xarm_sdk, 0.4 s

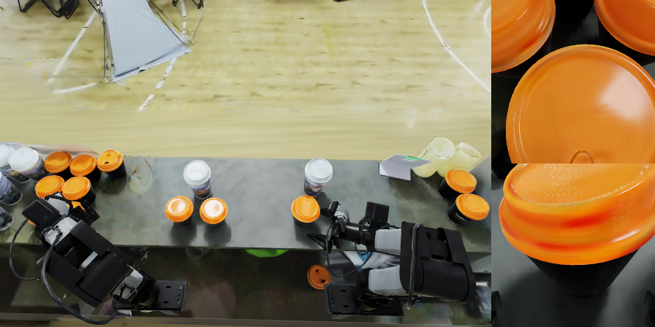R 216 -199 33, 39 83 -40, 88 -46 -10, 97. L 201 576 69, 48 44 -76, 68 -73 1, 97. Camera -134 10 890, 56 3 -83, 2 -100 -2
right.set_servo_cartesian([215.9, -198.6, 32.5, -166.7, -65.6, 50.1])
right.set_gripper_position(843)
left.set_servo_cartesian([200.9, 575.9, 69.2, 179.4, -40.4, 43.5])
left.set_gripper_position(839)

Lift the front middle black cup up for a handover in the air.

right.set_servo_cartesian([218.9, -209.7, 50.8, -176.2, -68.3, 60.4])
right.set_gripper_position(850)
left.set_servo_cartesian([214.1, 585.5, 82.1, 180.3, -42.2, 42.4])
left.set_gripper_position(850)
